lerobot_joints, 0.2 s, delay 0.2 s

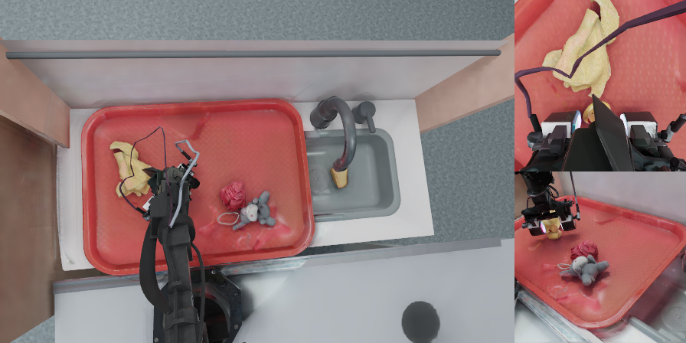R joints 10 -1 52 12 33 -51, 217 54 96, 12 13 -98, 77 -64 1, 41. Camera 153 2 760, 14 -16 -98, -1 -99 16
{"j1.pos": 9.6, "j2.pos": -1.4, "j3.pos": 52.4, "j4.pos": 12.5, "j5.pos": 32.6, "j6.pos": -51.0, "grip.pos": 89}

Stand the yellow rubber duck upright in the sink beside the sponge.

{"j1.pos": 9.6, "j2.pos": -1.2, "j3.pos": 52.5, "j4.pos": 12.5, "j5.pos": 32.4, "j6.pos": -51.0, "grip.pos": 83}
